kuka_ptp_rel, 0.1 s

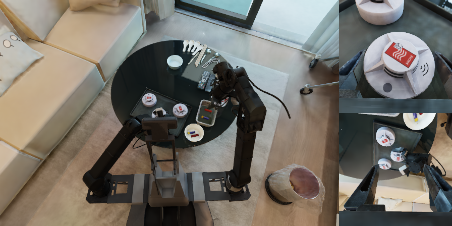R joints 14 108 -117 78 10 119, 338 -217 328, 13 25 -96, -96 27 -6, 68. L joints -46 150 -64 -55 55 -30, 425 46 31, 87 19 -46, 22 -98 1, 99. Camera -144 -14 1129, 47 -1 -88, -2 -100 0

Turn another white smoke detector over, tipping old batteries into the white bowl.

R: GRIP(69.3)
L: PTP_REL {A1 -0.31, A2 -0.36, A3 0.41, A4 0.15, A5 0.29, A6 -0.30}
L: GRIP(99.8)
